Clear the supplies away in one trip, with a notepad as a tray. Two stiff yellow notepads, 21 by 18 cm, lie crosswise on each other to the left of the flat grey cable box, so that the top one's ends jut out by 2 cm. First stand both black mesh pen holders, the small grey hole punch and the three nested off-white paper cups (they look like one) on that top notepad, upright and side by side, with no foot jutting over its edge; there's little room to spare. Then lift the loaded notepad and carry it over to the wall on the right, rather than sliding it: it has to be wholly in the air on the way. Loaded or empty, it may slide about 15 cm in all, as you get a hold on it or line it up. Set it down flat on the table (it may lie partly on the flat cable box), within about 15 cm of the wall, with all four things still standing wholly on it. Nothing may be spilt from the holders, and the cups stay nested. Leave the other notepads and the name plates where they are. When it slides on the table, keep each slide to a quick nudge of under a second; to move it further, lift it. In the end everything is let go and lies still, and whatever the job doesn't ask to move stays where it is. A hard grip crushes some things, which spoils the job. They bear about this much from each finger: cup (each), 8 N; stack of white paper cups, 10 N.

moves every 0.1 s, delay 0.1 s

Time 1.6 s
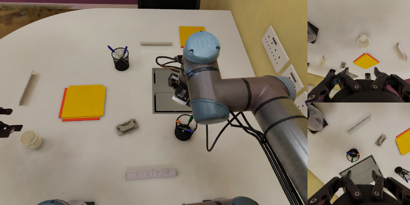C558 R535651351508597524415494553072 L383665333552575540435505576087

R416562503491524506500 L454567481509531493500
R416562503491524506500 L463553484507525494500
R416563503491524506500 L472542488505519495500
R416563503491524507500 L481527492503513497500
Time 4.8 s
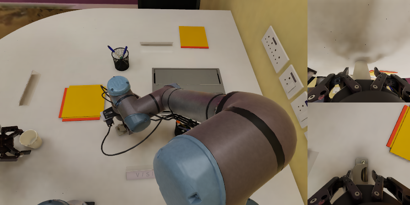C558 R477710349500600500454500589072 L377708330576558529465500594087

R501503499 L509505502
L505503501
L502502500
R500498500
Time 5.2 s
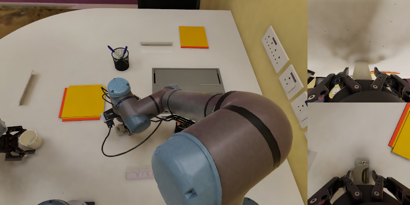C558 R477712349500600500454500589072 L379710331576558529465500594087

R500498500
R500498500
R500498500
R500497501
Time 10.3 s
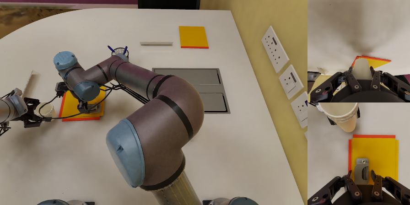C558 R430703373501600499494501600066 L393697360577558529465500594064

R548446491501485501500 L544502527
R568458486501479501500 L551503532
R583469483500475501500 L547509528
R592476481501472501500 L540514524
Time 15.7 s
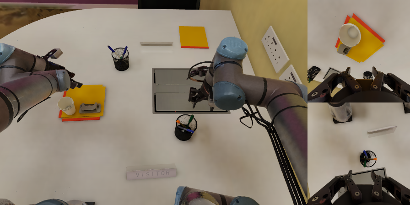C558 R557669351497600501401497517066 L422682397549582529438509578078

L576484571485480518500
L576485571485480518500
L576485570485480518500
L575485570485480518500
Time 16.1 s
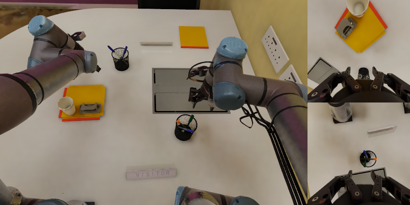C558 R557669351497600501401497517066 L440678415532591525425509566078

L575485569484480518500
L575486569484480518500
L575486569484480518500
L571487564485481517500
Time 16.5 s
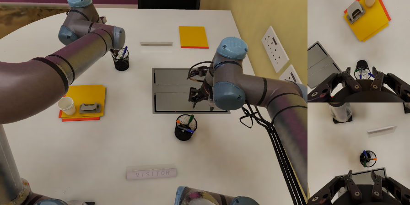C558 R557669351497600501401497517066 L457673433516598516414505551078

L566488560486483516500
L553491547489486513500
L541494536492489510500
L526498522495493507500
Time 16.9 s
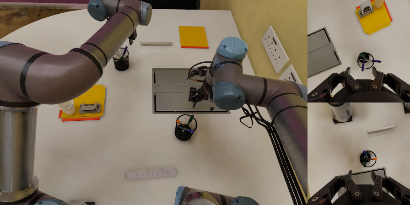C558 R557669351497600501401497517066 L472670449502600505408499538078

L516500512497496504500
L508502506498498502500
L504503503
L502503501
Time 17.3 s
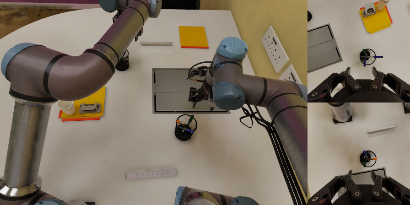C558 R557669351497600501401497517066 L477669453497600502406497534078

L501503501
L501503500
L501503500
hold
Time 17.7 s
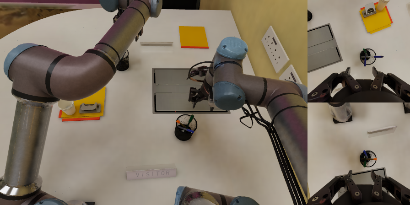C558 R557669351497600501401497517066 L477669453497600501406497534078

hold
hold
hold
hold
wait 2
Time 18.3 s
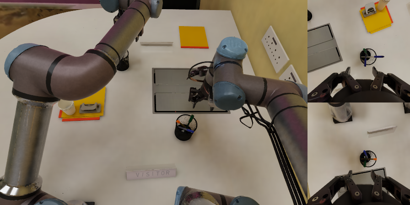C558 R557669351497600501401497517066 L477670453497600501406497534078

hold
L500498500
L500498500
R499505495500500500460 L498502497500497500460
R498509490500500500460 L496506493500495500460
R495521478500500500460 L493518486500488500460
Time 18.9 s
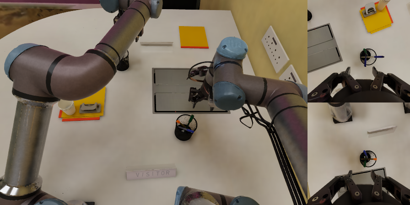C558 R557670351497600501401497517066 L477670453497600501406497533078

R493531467 L490528480500482500490
R493541468499500500468 L490539481500484500460
R494548473499499500483 L491546483500487500472
R496553482 L493551488500491500487
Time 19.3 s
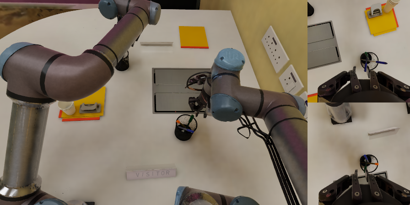C558 R556676345497600501401497517027 L476676449497600501403497522039

R498555489 L495555493500495500488
R499550494 L497549496500497500493
R499544496 L498544498
R500531497 L499534499
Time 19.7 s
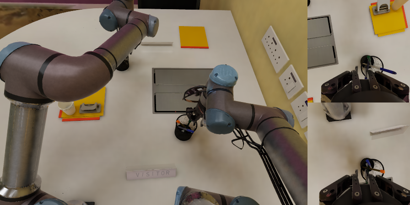C558 R556688342497600501401497516026 L475687447497600501402497517026

R500520498 L499523499
R500511498 L499514500
R500506499 L499509500
R500503499 L499506500
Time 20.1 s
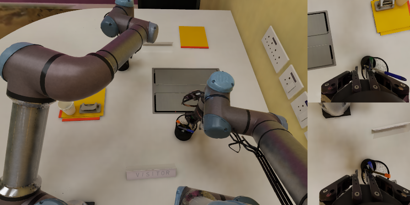C558 R556694342497600501401497516026 L475693447497600501401497517026

L499505500
L499504500
L499502500
hold
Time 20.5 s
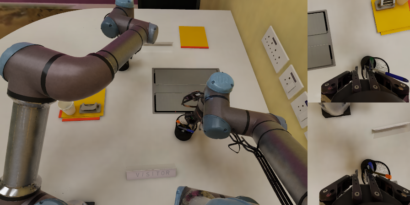C558 R556695341497600500401497516026 L474694447497600501401497517026

hold
hold
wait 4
R500499501501501500474 L501499500500500500474
R500499501501501500474 L501499500500500500474
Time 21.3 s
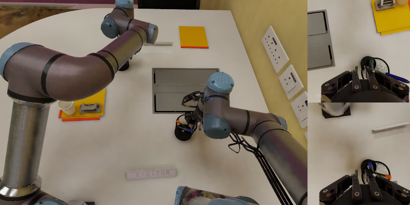C558 R555695341497600500401497516026 L474695447497600500401497516026

R500500501501501500474 L501499500500500500474
hold
R500501499500500501482 L501499500500500500483
R500501499499500501495 L500499500500500500494
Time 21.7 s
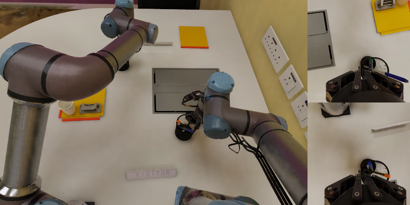C558 R556694342497600501401497517006 L474695447497600500401497516006

R500496499499500501495 L500494500500500500494
R500490499499499500495 L500490500500500500494
R494479505 L494479496500499500494
R488468512 L489468491501498500494
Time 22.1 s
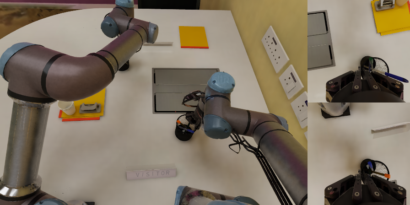C558 R556694341496600501401496517006 L474694447497600500401497516006

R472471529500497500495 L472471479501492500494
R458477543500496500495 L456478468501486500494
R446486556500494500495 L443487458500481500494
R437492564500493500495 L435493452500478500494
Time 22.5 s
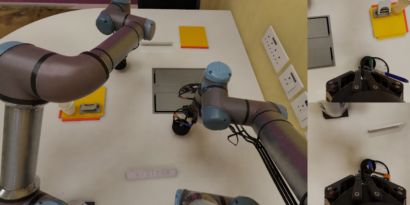C558 R550687347497600501401497515006 L469688442497600500401497511006

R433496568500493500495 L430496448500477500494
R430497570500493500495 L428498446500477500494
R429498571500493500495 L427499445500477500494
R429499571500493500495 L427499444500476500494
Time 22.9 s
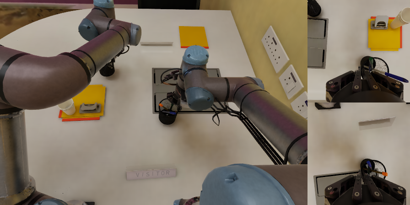C558 R535685362497600501401497510003 L454686430497600500400497493006

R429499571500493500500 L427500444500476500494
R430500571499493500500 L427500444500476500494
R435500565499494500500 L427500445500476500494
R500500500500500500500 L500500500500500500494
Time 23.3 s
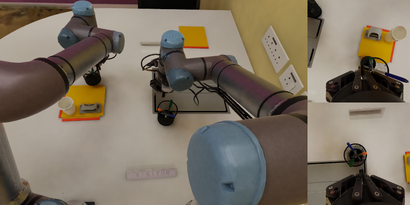C558 R517684379497600501400496504000 L437686416497600499404496473006

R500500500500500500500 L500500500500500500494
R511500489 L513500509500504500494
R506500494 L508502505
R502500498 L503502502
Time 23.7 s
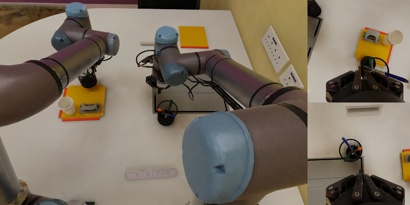C558 R515684382496600501400496504000 L434686414497600499405497470006

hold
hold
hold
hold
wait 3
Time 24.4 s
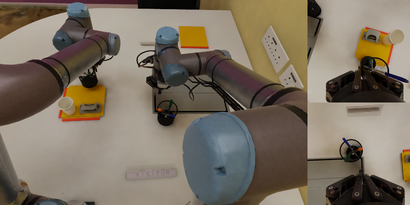C558 R515684381496600501400496503000 L435686415497600499405496471006

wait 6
R500493500500500500526 L496499497
R500486500500500500526 L493499494500498500494
R508474491500500500526 L482499487500495500494
R516464483501499500526 L473499480500491500494
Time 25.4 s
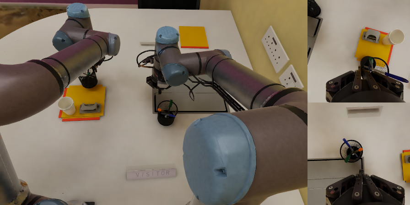C558 R516683381497600500400497503004 L434686414497600498405496470006

R530471469502498500518 L461499471501487500494
R541481457502497500500 L451499463501484500494
R548494449503497500500 L450500462501483500494
R552503445503496500500 L452500463500483500494
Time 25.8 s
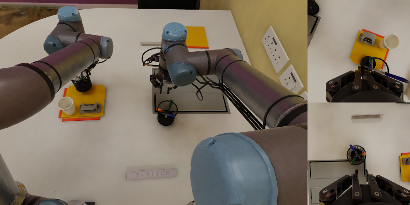C558 R522676375496600502400496502027 L426686408497600498408496462006

R544518454503497500500 L462507470500487500494
R534530463502498500500 L470513477500491500494
R522542476 L481517485500495500494
R513550486 L488519491500497500494
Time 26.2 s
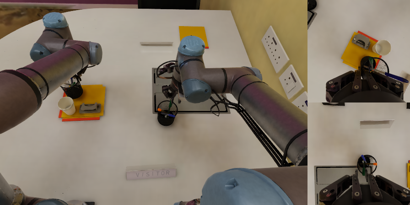C558 R533679364496600504400496500026 L417688400497600498413496451006

R506548492 L494514495
R503544496 L497510497
R501532498 L499507498
R500521499 L499504499
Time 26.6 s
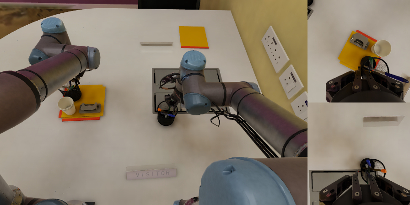C558 R535690362496600504400496499026 L415691398497600498414496450006

R500512499 L499502499
R500506500
R500503500
hold
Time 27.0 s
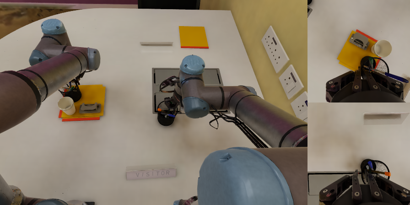C558 R536694361496600504400496499026 L415692398497600498414496449006

hold
hold
hold
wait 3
R500499500500500500474 L501499501501500500520
